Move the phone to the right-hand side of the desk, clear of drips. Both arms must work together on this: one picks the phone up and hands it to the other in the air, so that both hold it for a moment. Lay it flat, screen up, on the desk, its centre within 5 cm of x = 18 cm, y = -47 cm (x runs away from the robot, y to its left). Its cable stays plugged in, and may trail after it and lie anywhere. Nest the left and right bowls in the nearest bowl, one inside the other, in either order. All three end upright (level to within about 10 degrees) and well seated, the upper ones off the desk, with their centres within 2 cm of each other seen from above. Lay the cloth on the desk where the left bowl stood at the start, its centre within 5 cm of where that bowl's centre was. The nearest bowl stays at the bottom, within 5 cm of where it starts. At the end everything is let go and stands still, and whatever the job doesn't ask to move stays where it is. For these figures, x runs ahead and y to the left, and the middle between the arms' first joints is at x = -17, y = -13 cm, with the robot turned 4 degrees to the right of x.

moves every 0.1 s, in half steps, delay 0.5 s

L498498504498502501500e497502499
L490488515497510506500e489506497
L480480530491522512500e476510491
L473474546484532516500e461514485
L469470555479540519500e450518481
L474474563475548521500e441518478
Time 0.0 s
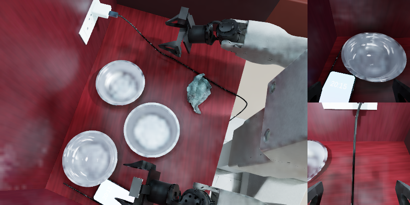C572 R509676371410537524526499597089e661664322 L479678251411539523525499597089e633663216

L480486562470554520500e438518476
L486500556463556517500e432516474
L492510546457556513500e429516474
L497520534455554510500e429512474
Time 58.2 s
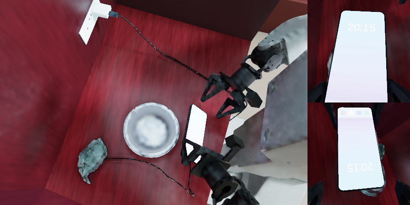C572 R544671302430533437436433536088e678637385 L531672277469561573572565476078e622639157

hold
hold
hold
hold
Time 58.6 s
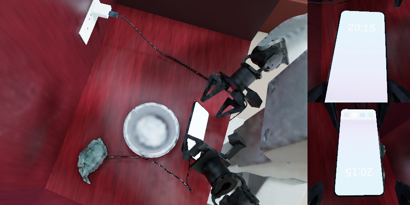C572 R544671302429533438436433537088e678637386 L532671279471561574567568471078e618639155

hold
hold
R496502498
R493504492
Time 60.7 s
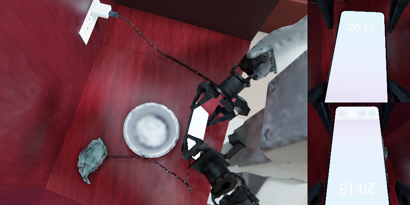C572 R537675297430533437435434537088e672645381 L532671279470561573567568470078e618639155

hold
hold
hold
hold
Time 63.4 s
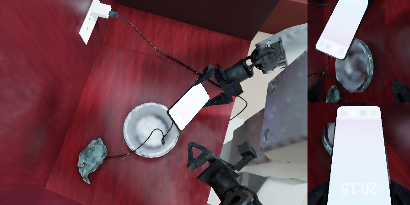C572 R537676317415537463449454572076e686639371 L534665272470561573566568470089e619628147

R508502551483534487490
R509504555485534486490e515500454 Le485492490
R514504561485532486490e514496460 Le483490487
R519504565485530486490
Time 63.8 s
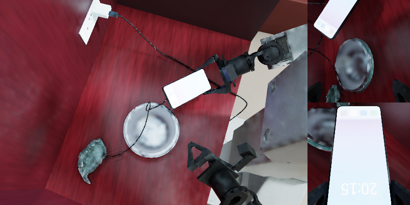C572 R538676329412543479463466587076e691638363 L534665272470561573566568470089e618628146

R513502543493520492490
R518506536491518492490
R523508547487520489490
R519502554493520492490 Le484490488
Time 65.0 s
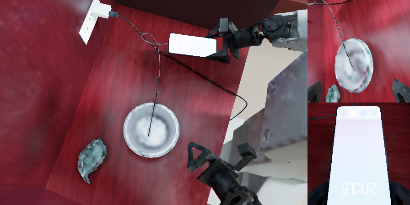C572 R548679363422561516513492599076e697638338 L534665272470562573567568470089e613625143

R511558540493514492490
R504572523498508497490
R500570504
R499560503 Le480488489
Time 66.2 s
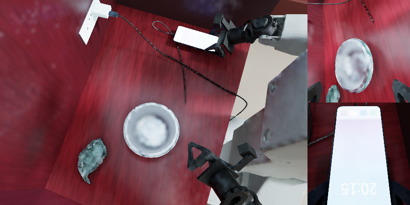C572 R553701378432570524533500594076e690645325 L534665272470562573567568470089e608622140

R494516497
R496512500
R497506499 Le484490493
R499504498 Le484490493
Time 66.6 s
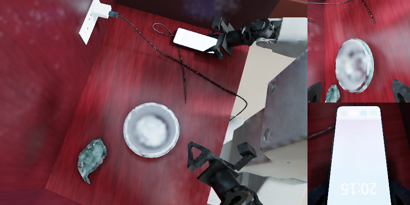C572 R553704378432570524533500594076e689646324 L535665272470561573567568470089e607622139

R499504498
R499504498
R499504498
R499504498
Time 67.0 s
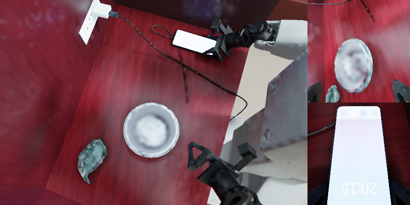C572 R553706378432569524533500594076e688647322 L534665272470561573567568471089e605621138

hold
hold
hold
hold
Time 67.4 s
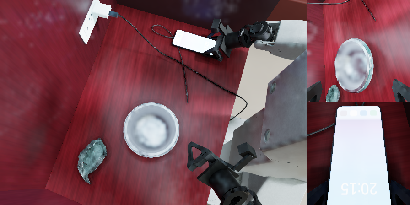C572 R553706378432569524533500594076e687647322 L534665272470561573567568470089e604620137

hold
R500500500498500501515
R500502500500500500515
R500500500500500500514
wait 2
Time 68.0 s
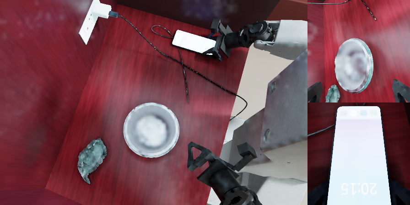C572 R553706378431569523533500595076e687647322 L534665272470561573567568470089e604620137

hold
hold
R500492500
R502484499
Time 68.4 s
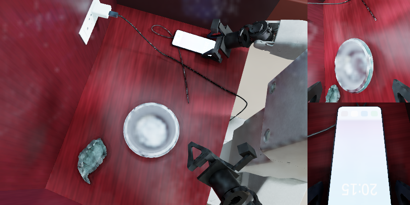C572 R552706378431569523532501595088e687647322 L534665272470561573567568470089e604620137

R502460496
R501438495
R506424490
R507422484e510488473
R507440484e506490471
R506460487
R505484493
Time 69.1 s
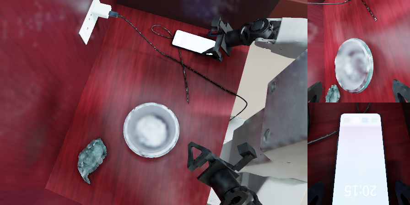C572 R552699378431569523532500595088e688646322 L534665272470561573567568470089e604620137

R505498497
R503502498
R503504498
R504504500
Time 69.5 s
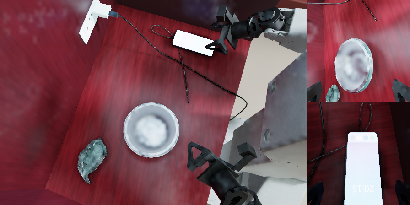C572 R552686375430568523532500595088e689644319 L534665272470561573567568470089e604620137

R504504500
hold
hold
hold
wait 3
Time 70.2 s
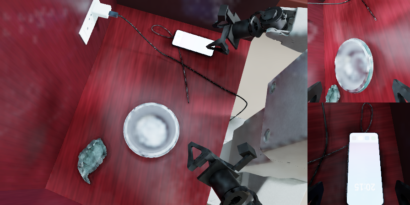C572 R553686375431568523532500595088e690644318 L534665272470561573567568470089e604620137

hold
hold
hold
hold
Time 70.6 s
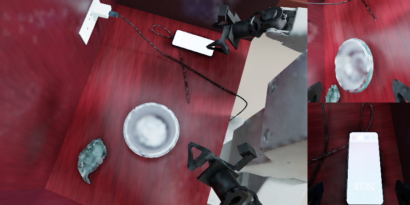C572 R553686375431568523532500595088e690644318 L534665272470561573567568470089e604620137

hold
hold
hold
hold
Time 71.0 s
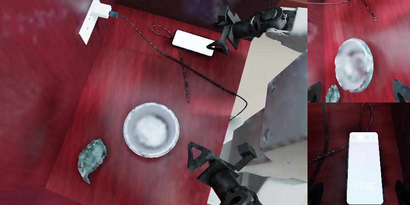C572 R553686375431568523532500595088e690644318 L534665272470561573567568470089e604620137

done
